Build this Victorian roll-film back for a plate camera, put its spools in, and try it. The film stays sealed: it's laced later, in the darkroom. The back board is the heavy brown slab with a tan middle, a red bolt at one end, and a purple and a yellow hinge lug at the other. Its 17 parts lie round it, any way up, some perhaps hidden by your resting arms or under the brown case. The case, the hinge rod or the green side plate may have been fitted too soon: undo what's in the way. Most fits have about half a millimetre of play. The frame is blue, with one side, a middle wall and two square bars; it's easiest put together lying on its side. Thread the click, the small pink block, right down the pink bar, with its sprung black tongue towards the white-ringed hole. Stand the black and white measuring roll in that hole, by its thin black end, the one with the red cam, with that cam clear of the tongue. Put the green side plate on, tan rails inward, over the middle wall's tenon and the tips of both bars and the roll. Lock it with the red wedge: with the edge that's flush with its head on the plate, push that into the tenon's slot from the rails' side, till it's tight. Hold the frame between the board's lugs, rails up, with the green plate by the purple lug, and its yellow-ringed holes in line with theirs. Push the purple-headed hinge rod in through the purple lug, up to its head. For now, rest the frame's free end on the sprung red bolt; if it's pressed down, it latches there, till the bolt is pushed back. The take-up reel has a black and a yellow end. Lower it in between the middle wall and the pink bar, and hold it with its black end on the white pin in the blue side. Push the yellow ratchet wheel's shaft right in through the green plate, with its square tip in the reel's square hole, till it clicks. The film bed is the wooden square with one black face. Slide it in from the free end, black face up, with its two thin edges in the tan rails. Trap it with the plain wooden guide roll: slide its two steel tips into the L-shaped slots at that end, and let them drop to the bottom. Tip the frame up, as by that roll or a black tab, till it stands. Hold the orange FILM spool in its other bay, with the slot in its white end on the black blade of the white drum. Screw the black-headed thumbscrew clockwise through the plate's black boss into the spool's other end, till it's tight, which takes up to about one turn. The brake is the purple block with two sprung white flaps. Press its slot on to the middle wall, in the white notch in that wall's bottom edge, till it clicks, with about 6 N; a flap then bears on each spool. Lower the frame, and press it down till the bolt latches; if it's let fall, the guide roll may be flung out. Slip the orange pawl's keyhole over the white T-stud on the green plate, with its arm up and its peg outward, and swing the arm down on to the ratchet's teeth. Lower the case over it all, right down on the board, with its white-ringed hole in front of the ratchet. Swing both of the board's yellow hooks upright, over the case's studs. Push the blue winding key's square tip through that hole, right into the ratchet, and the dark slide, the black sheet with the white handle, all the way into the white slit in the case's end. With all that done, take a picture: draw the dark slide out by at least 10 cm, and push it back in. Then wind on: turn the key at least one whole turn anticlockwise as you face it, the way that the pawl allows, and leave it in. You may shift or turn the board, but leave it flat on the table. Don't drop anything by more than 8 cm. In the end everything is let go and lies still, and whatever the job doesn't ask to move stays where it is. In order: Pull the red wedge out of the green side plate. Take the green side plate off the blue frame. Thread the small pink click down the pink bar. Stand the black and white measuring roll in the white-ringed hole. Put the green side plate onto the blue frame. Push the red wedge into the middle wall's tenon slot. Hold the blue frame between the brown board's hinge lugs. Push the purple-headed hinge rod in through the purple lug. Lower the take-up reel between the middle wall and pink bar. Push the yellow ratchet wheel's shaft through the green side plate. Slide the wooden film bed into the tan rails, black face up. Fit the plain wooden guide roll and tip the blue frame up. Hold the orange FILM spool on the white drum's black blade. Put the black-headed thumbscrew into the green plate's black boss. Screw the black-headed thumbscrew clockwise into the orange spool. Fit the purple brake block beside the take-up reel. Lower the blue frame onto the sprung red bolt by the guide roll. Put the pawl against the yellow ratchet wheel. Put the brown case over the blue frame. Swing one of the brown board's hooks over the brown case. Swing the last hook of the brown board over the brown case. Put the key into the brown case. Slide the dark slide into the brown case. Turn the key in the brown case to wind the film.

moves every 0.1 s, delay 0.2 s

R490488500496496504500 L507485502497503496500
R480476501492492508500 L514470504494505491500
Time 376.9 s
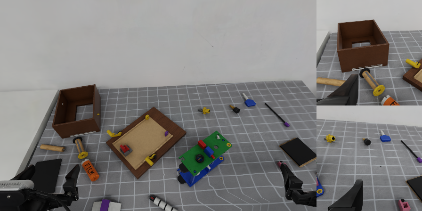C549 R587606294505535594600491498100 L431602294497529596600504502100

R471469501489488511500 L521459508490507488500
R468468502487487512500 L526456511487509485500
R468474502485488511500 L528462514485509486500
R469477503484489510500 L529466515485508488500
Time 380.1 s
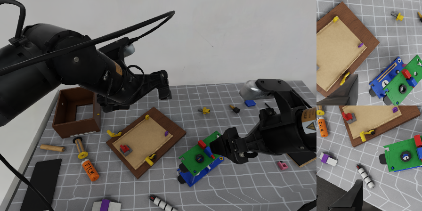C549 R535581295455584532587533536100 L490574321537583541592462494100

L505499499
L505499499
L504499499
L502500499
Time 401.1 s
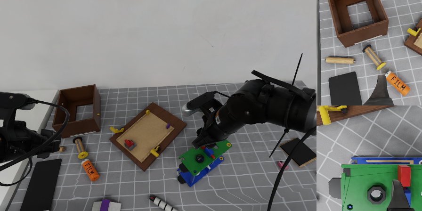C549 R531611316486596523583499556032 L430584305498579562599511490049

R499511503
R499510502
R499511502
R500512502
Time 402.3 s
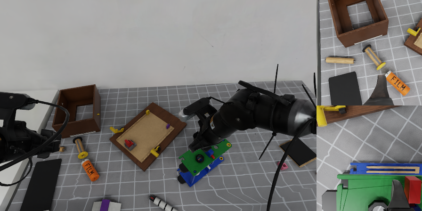C549 R529617318485596522582499557032 L430584305498579562599511490049

R501505500
R501504500
R501504500
R501504500
R501503500
R501502500
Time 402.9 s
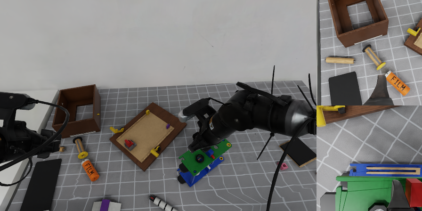C549 R529618318486596522582499557032 L430584305498579562599511490049

hold
R501500500500500500469
R500500500500500500469
R500500500500500500484
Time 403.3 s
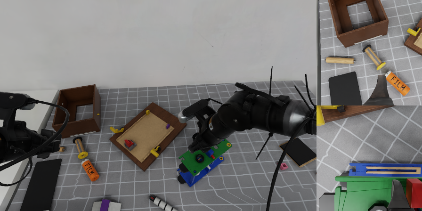C549 R529619318486597522582499557024 L430584305498579562599511490049

R500500500500500500490
R500500500500500500490
R500500500500500500490
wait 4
R498500503
R496500506
R494500509
R494500510
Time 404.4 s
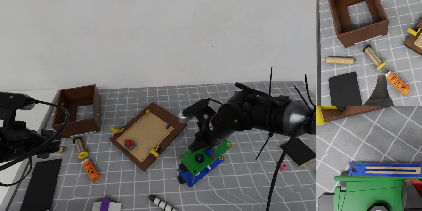C549 R529619318486597522582499557011 L430584305498579562599511490049

R494500510
R494500509
R495500509
R495500509
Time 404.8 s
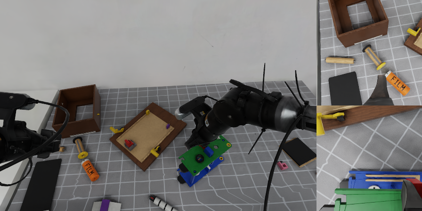C549 R527619321486596523582498557011 L430584305498579562599511490049

R495500509
R495500508
R497500506
R497500506
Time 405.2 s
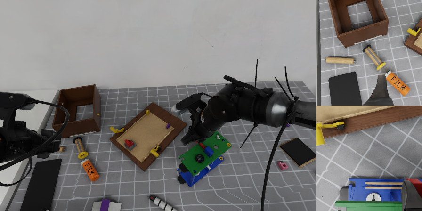C549 R525619324486596523582498557011 L430584305498579562599511490049

R497500507
R497500506
R498500504
hold
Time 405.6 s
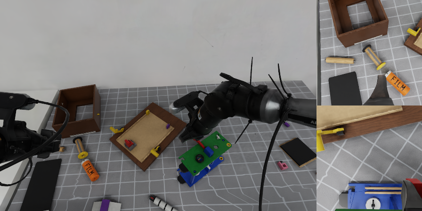C549 R524619326486596523582498558011 L430584305498579562599511490049

hold
hold
hold
hold
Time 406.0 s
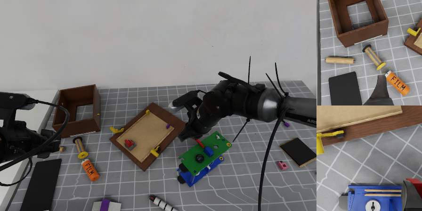C549 R523619327486596523582498558011 L430584305498579562599511490049

hold
hold
hold
hold
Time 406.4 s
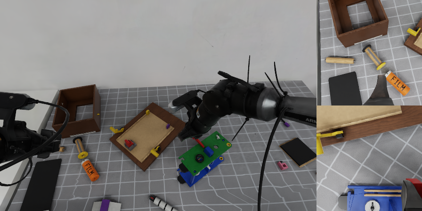C549 R523619327487597522582498558011 L430584305498579562599511490049

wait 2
R506486502502500501490
R511471505503500501490
R522469509
R530472512
R530481512
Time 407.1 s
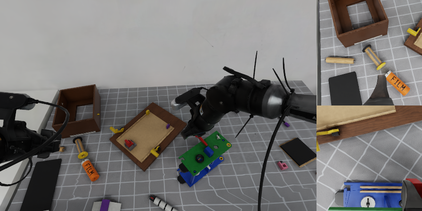C549 R526616328487597523582497558011 L430584305498579562599511490049

R531492513500500501490
R533501514
R533506514
R532513514500500500490
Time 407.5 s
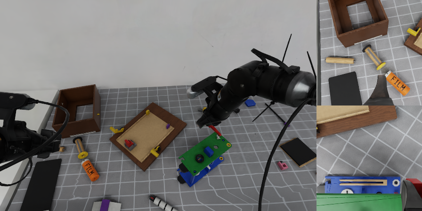C549 R537611333487596523582498557011 L430584305498579562599511490049

R530518516
R528520517
R525525518
R523528518502501501490
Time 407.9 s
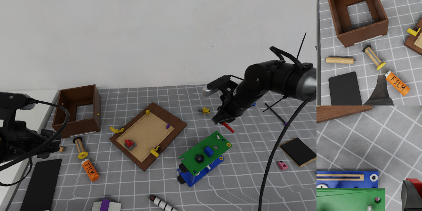C549 R549616337487597521582498557011 L430584305498579562599511490049

R521529517
R518532516
R514532514
R511530512
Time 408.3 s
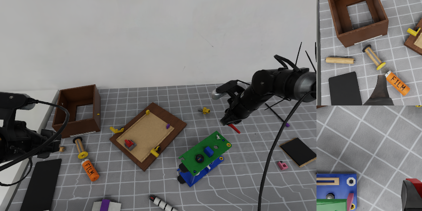C549 R557625342487597521583499556011 L430584305498579562599511490049

R507522510
R504518508
R503515506
R502514505
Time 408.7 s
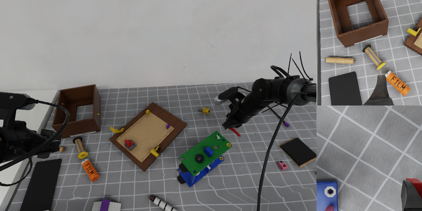C549 R561635346487597521583499556011 L430584305498579562599511490049

R502512504
R501508504
R500507503
R499507502
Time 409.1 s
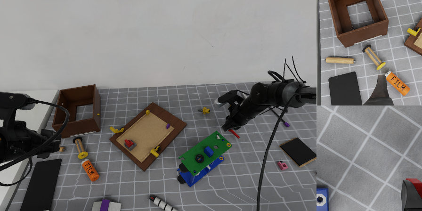C549 R562640347486597521582499557011 L430584305498579562599511490049

R499508501
R499508501
R499506501
R499503501
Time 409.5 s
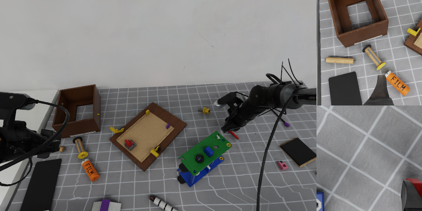C549 R562642347486597521583499556011 L430584305498579562599511490049

R498500501
hold
hold
hold
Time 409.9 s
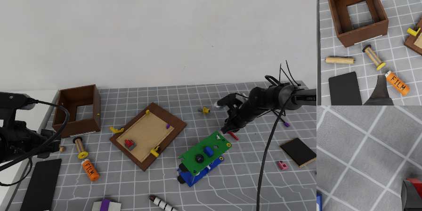C549 R562644347486597521583499556011 L430584305498579562599511490049

hold
R498499501
hold
hold
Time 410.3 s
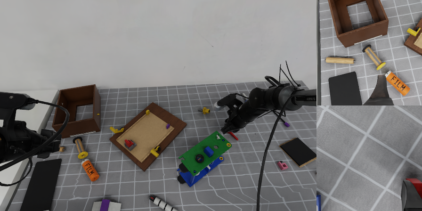C549 R562644347486597522583499556011 L430584305498579562599511490049

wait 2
R500501500
R500503500500500499490
R500504501
R500505500
R501505500
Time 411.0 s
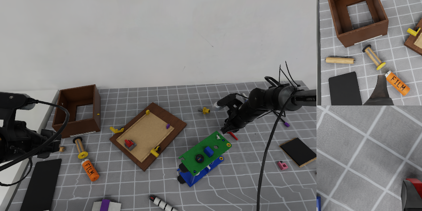C549 R562644347486596523583499556011 L430584305498579562599511490049

R501504500
R501504499
R501504499
R502504499
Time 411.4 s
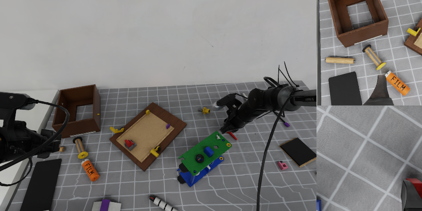C549 R562644348486596523583498555011 L430584305498579562599511490049

R502503500
R501502500
hold
hold
R501501500500500499520
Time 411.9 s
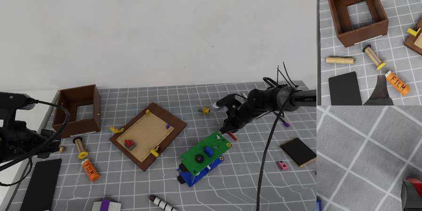C549 R562645348487596523583498555011 L430584305498579562599511490049

R501501500500500499520
R500501500500500500514
R500498501
R499497501
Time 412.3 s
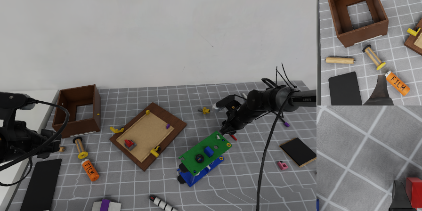C549 R562646347488597522583498556030 L430584305498579562599511490049

R499498501
R499498501
R499498501
R499498500
R499498500
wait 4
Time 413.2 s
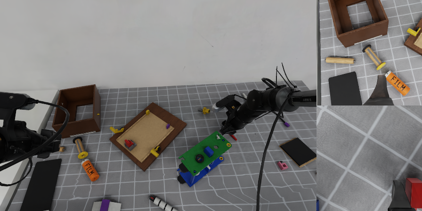C549 R562645347487597523583498556030 L430584305498579562599511490049

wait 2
R502492498 L513502501499503500538
R503484496 L527505502498507500538
R506477491500501499530 L537509503497509501522
R509475485499502499530 L539512502496509502500
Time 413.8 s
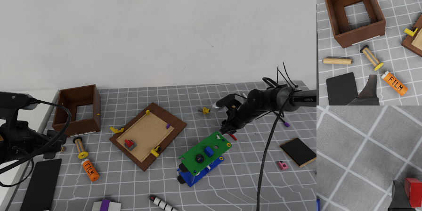C549 R562644348487596524583497556030 L433584305500579562599510488074

R510480484499503499516 L532513502495507502500
R514482478500504498500 L532514502495507502500
R518482473501505497500 L535514502494508502500
R520481470502506497500 L538514502494509503500
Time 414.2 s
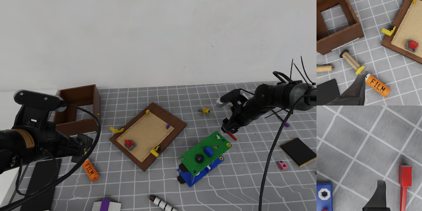C549 R563635344487596526584496555060 L445587305506580559597510477087

R521479470503506497500 L541513503495510503500
R521478470504507496500 L542511504496510502500
R520479471504507496500 L542510504496510501500
R521479471504507496500 L542510504496510501500
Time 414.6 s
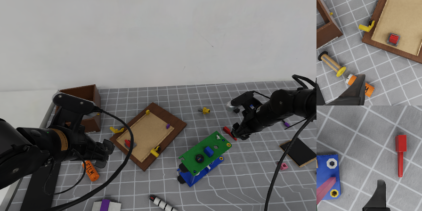C549 R568628334491595530586493550060 L458592305510585552593511465087

R521479469503506497500 L543511504496511502500
R521480469502506497500 L543511503496510501500
R521481467502506496500 L544511502495510501500
R521481467502507496500 L545512501495510501500
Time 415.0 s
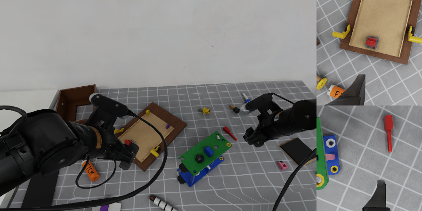C549 R572620326495593537589488545060 L469597306512588546588511454087

R521481468502507496500 L545511501495511501500
R522481468502507496500 L545511501495512501500
R522480467502507496500 L545512501495512501500
R522481467502507496500 L544512501495511501500
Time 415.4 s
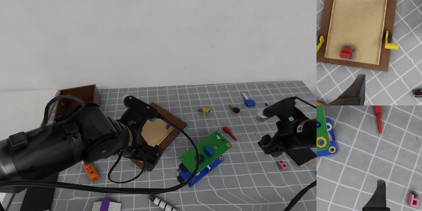C549 R578611315500591542591483538060 L485601307516591538582509443087

R522480467502508496500 L545512500495511501500
R523480466502508495500 L545512500495512501500
R523481467502508495500 L544512499495512502500
R521484469501507496500 L540511499495511502500
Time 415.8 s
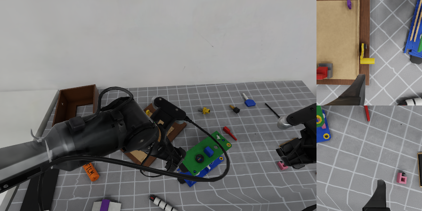C549 R584603304505588548592478531060 L499606308519593530574506433087

R518487474500507497500 L534511498496509502500
R515489478500505497500 L527510497496508502500
R512490483500504497500 L521508497496507502500
R510491486500503497500 L517506497497506502500
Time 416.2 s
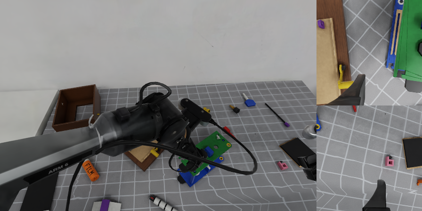C549 R589597295510585551594474523060 L512609308522595524566504425087

R507492491500503498500 L511505496497504502500
R507493493500502498500 L510505496498503502500
R507493494 L509504496498503502500
R508492493500502498500 L510504497498503502500
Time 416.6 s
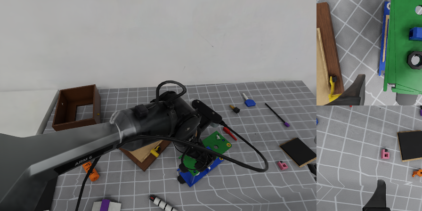C549 R591595291513585552594473521060 L517611308523595520562502422087

R506492493 L509504497498503502500
R505493493500502499500 L509504497498503502500
R504494494 L508504496498503502500
R503495496 L506503496498502502500
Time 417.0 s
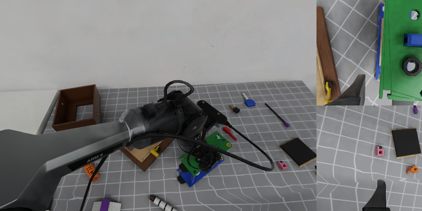C549 R593593289515584552594471520060 L520612309523596519560502420087

R502496497 L503502496
R501497498 L502502496
R501498499 L501502497
R502498499 L501502497
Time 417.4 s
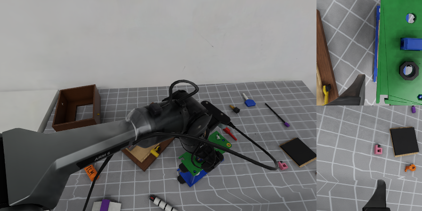C549 R593592288516584553594470519060 L522613308522596518559501419087

R502498499 L501502497
R501498500 L501501497
L501501498
hold
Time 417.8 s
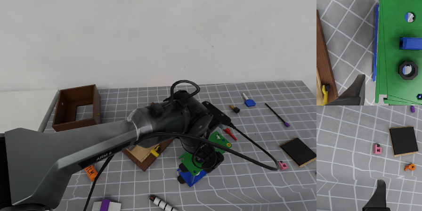C549 R594592287516584552594470519060 L522613308522596517559501419087

hold
hold
hold
hold
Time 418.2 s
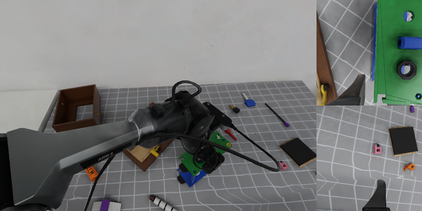C549 R594592287516584552594470519060 L522613308521596517559501419087

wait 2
L501502501
L501505501
L502507501
L503508502
L504509502
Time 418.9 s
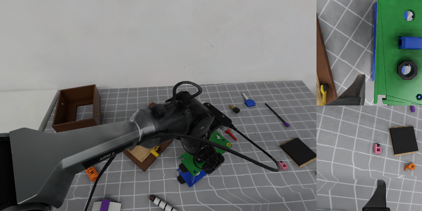C549 R594592287516584552594470519060 L522614308521597516559501419087

L503508502
L503509502
L502510501
L502510501
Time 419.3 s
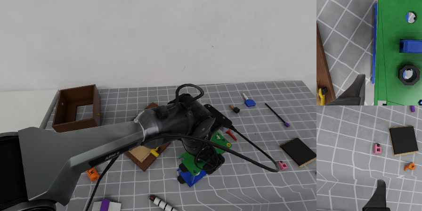C549 R594592287516584552594470519060 L523616308521596516558501419087

L502510501
L502510501
L502510501
L502510501
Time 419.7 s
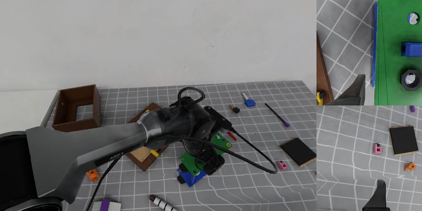C549 R594592287516584552594471519060 L524618309521596516558501419087

L502511501
L502510501
L501509501
L501508501
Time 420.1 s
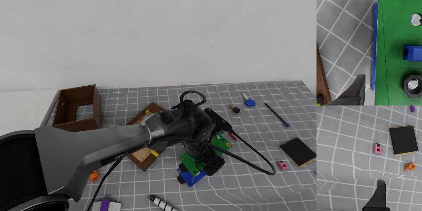C549 R594592287516584552594471519060 L524621309521596516558501419087

L501506500
L500505500
L500503500
L500503500
